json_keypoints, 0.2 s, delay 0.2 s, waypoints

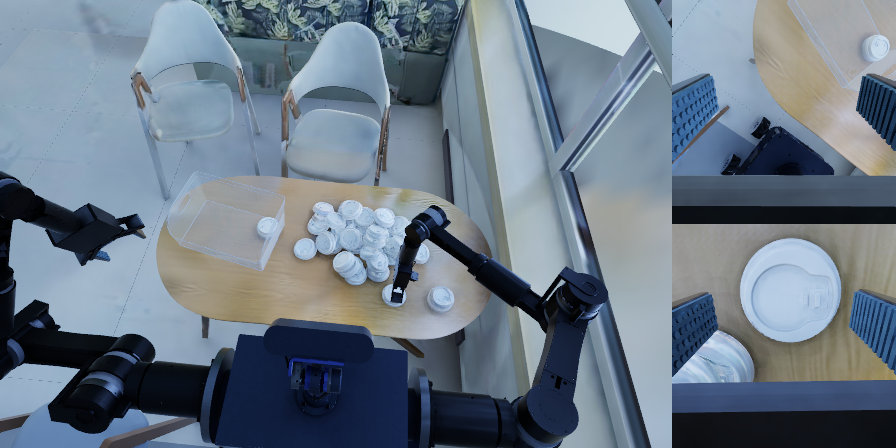R 440 -199 41, -1 0 -100, -100 9 1, 81. L 308 497 426, 31 -1 -95, 61 -76 21, 84. Camera -133 -24 1296, 54 3 -84, 9 -100 3
{"right": {"points": [440.3, -199.3, 160.6, 490.2, -203.9, 40.4, 389.2, -194.6, 40.9]}, "left": {"points": [270.0, 497.4, 540.3, 339.7, 456.8, 437.3, 275.6, 536.2, 415.5]}}

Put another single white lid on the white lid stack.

{"right": {"points": [434.9, -198.1, 133.2, 481.1, -202.2, 12.7, 385.9, -194.3, 13.8]}}
